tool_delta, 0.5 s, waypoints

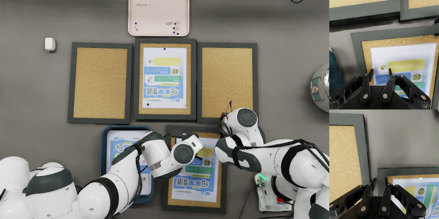R 273 1245 17, -5 99 -10, -5 -10 -99, 34. L 81 1245 -94, 4 100 -6, 99 -4 -13, 55. Camera 1267, 0 100 9, 100 0 0

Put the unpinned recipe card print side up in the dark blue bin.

R500504500499500501466 L500500500500500500499
